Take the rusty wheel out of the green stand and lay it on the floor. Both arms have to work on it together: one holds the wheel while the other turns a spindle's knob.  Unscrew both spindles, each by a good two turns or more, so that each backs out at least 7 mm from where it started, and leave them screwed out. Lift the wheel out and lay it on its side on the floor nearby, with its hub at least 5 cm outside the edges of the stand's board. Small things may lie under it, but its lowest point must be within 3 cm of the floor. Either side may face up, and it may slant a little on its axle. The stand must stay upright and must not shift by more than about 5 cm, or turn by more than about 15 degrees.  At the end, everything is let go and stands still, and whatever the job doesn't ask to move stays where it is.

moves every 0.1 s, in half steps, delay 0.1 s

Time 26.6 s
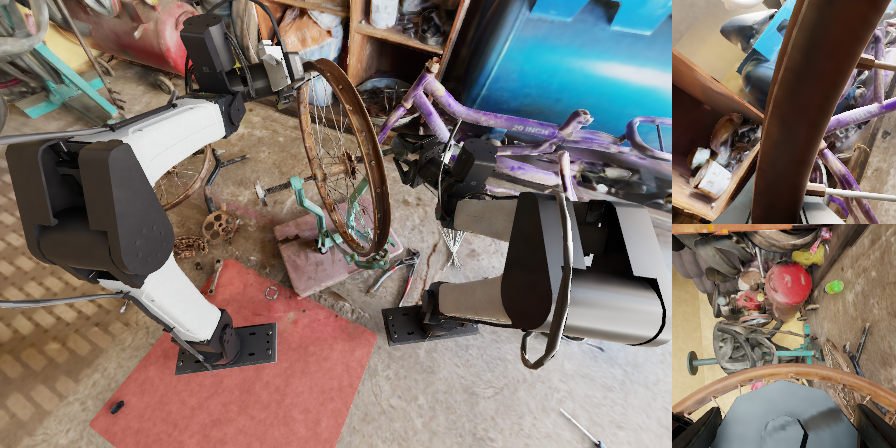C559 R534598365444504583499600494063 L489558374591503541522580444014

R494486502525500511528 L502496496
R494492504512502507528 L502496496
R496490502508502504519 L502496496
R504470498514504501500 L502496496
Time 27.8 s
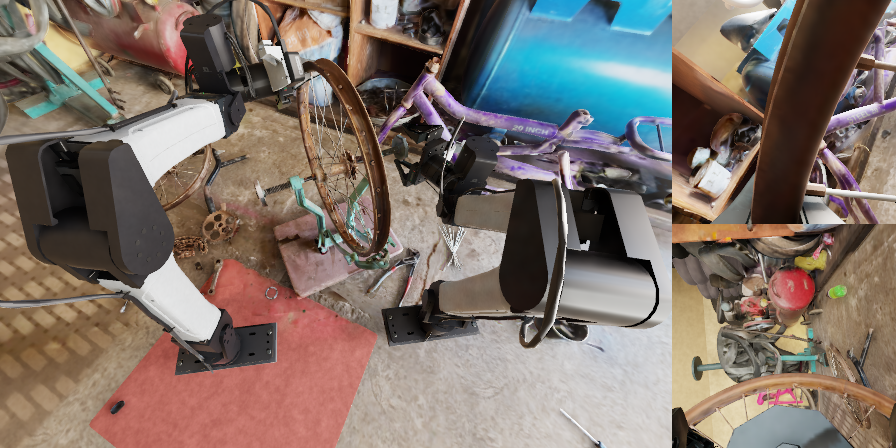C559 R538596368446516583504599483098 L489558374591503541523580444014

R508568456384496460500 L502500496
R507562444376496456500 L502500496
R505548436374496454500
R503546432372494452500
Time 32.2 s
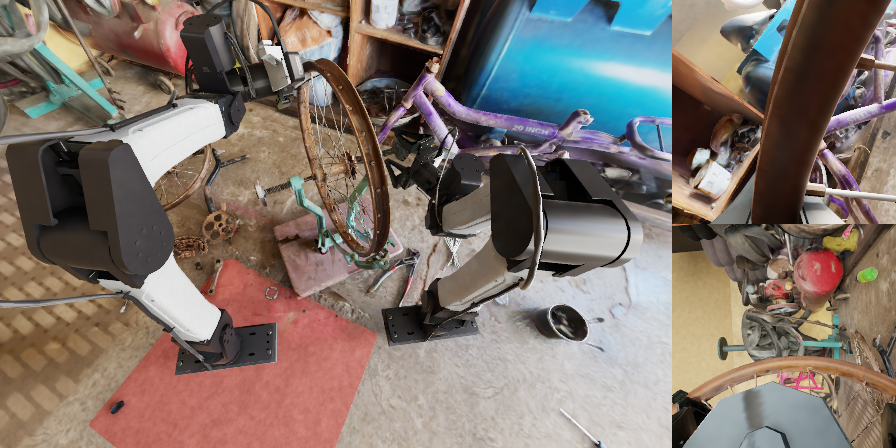C559 R531598366440496580491600499089 L489558374591503540522580444014

R526510499492510490509
R534534508471508485509
R538536506449506476505
R534530504434502467500
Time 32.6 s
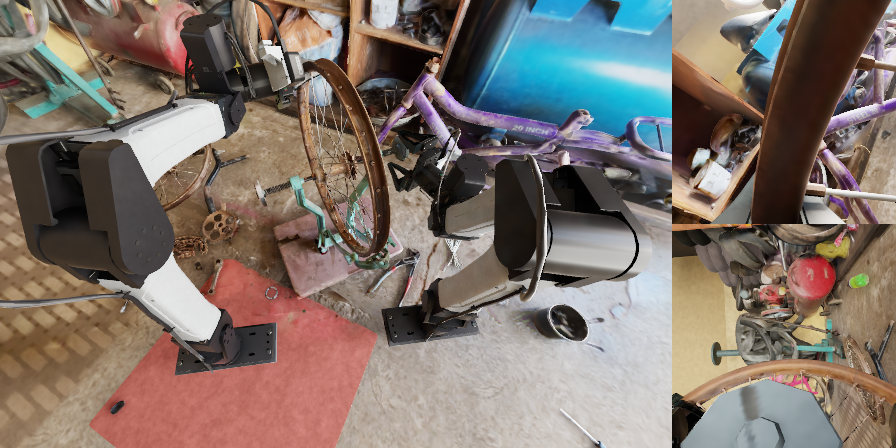C559 R535601366443505582496600491098 L489558374591503540522580444014

R526528493418500462500
R519546477402500459500
R516562463384502458500
R515560449376502454500
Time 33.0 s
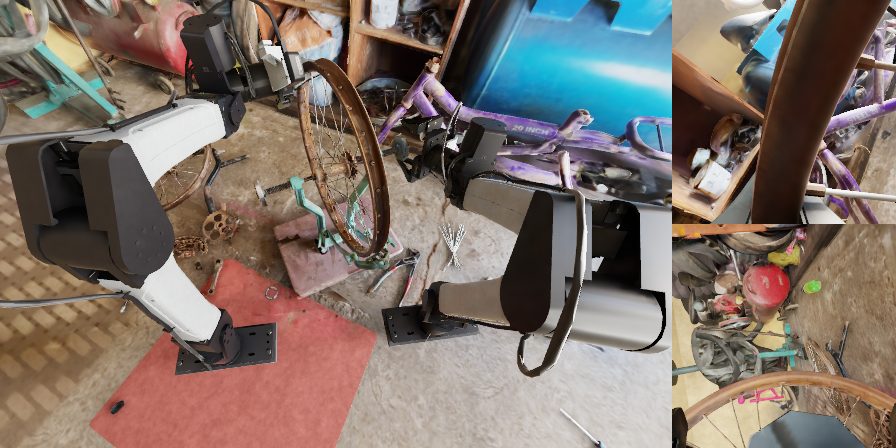C559 R538599369446533577510594467098 L489558374591503540522580444014

R515546441374500450500
R511544434370498448500
R512548424366498445500
R514546417366500445500
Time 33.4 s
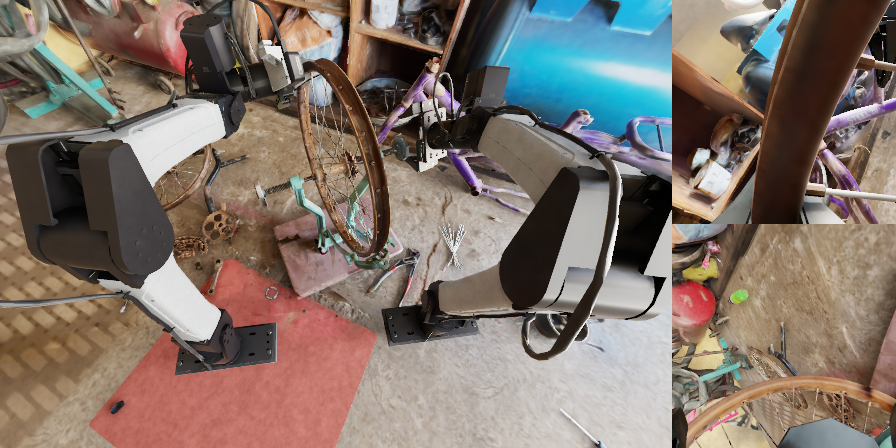C559 R539599369455569557524570433098 L489558374591503540522580444014

R506536412374500448500
R502528412382500450500
R496524418410498462500
R488516427433500473500
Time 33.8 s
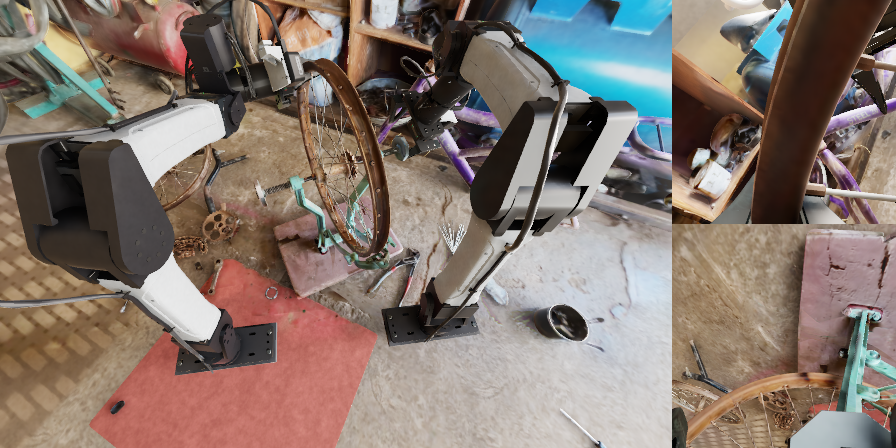C559 R538602368474595518537527411098 L489558374591503540522580444014

R487506429455502486500
R487502435464502494500
R487500437470504501500
R485500441472502503500
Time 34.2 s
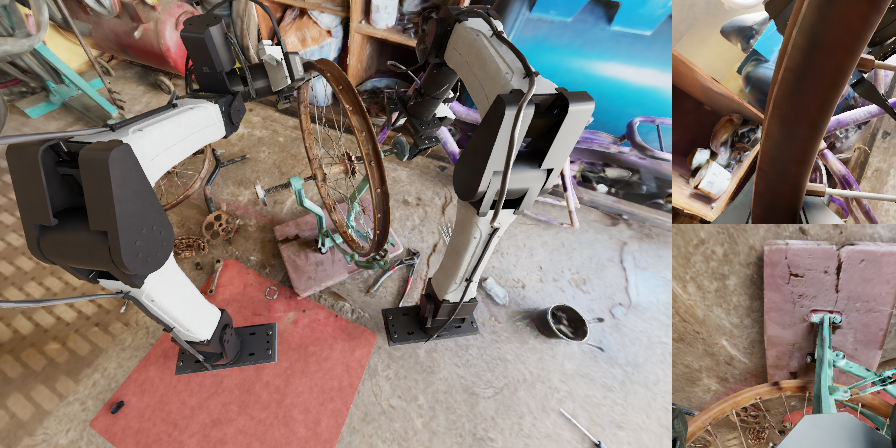C559 R539603365481598509538515409098 L489558374591503540522580444014

R486498451476502501500
R496498464482502499500
R503498474486502497500
R505502480490502498500
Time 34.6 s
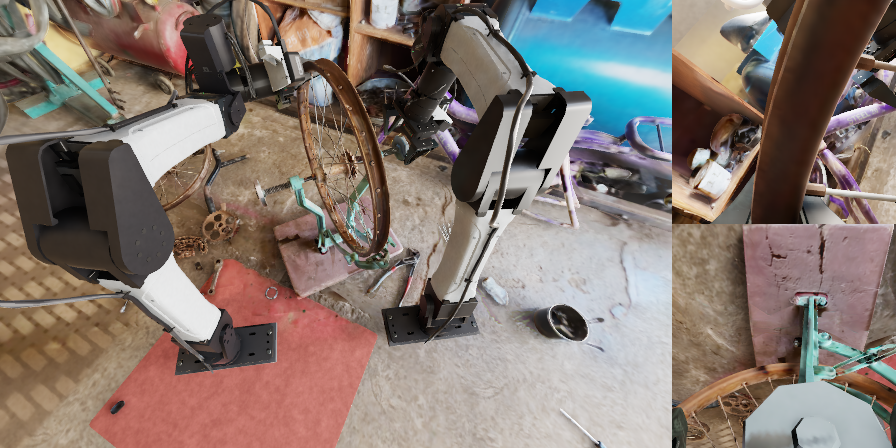C559 R536602360479598502538510408098 L489558374591503540522580444014

R505504488494500498500
R504502494
R504502498
R504502500
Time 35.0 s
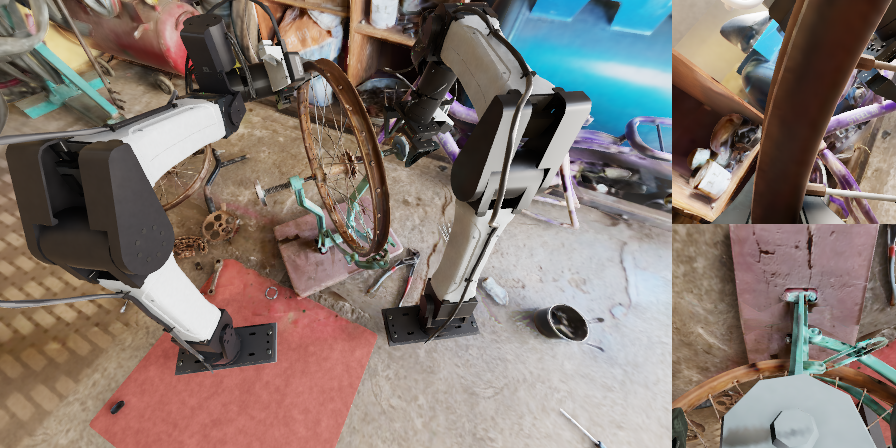C559 R536602359479598499537507407098 L489558374591503540522580444014

R504502502
R504502502
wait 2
R502502502500500500460
R500502502500500500460
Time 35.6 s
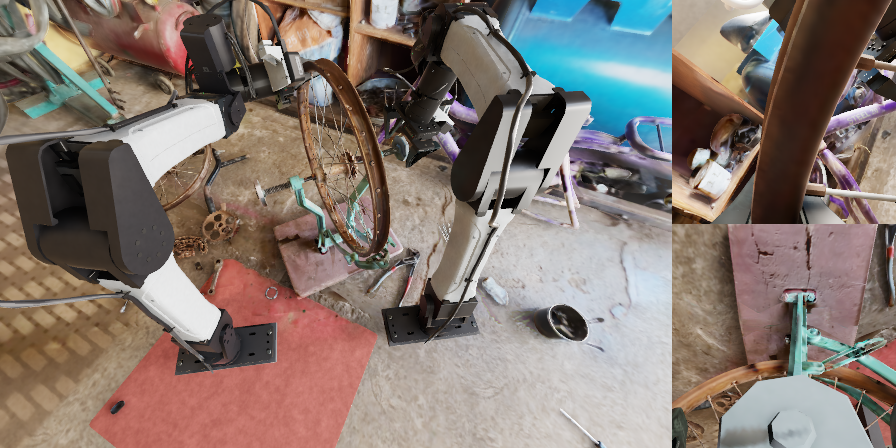C559 R536602359480598499537507407080 L489558374591503540522580444014

R500502500500500500474
R498502502500500500492
R500502504502500500492
R500502504502500500492
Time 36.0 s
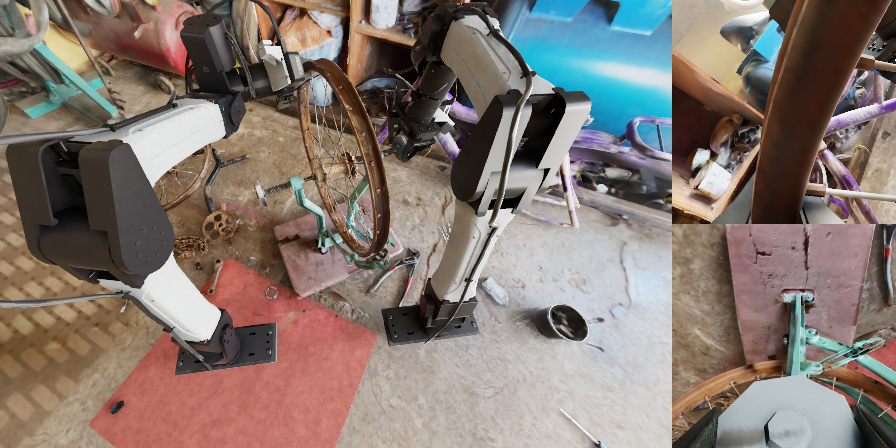C559 R537602358480598498537506407061 L489557374592503540522580444014

R497500514514500505490
R493500524524498509490
R491496530543498518490
R488490535559498525490
R488488535569496529490
